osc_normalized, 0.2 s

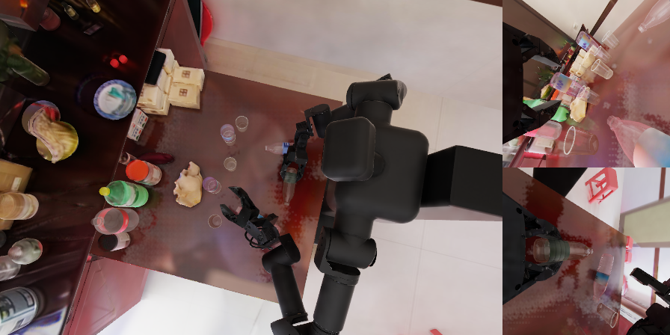R 146 -5 41, -3 71 -71, 99 9 5, 51. L 399 151 181, 80 -43 -42, 22 86 -46, 84. Camera 275 207 1349, 4 -16 -99, -97 -24 0

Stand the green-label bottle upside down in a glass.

[0.063, 0.005, 0.022, -0.042, -0.080, 0.076, 0.79, -0.058, 0.011, -0.002, -0.145, 0.049, 0.084, -0.62]
